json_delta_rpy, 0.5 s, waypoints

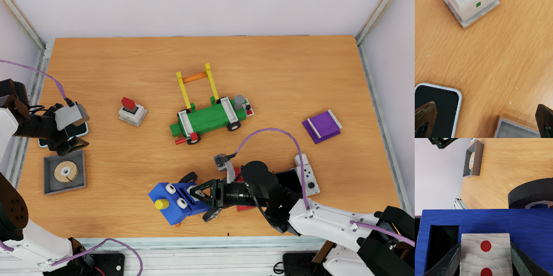R 177 16 115, 13 92 -37, 25 -39 -88, 36. L 353 352 98, 28 -43 -86, -87 -49 -4, 84. Camera 0 -3 863, 40 -1 -92, -1 -100 1

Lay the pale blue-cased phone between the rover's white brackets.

{"right": {"position": {"x": 4.7, "y": 0.7, "z": -8.2}, "rotation": {"roll": 2.5, "pitch": -2.4, "yaw": -1.3}, "grip": 0.27}, "left": {"position": {"x": 31.6, "y": 66.1, "z": -23.9}, "rotation": {"roll": 4.7, "pitch": 4.1, "yaw": -6.6}, "grip": 0.95}}
